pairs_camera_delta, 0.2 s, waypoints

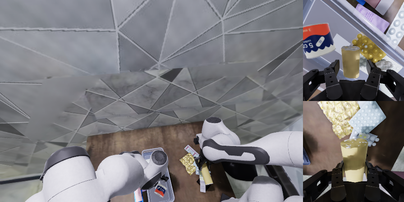R 303 379 903, 2 88 47, 98 -11 16, 39. L 38 445 950, 1 60 80, -74 -53 41, 56. Camera 1067, 1 -63 -77

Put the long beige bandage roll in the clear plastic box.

R: position x=+9 y=-9 z=-6 rotation rx=+0.3 ry=+2.4 rz=-0.7 grip=-39 | L: position x=+0 y=-3 z=-6 rotation rx=-0.1 ry=-0.1 rz=+0.0 grip=+1
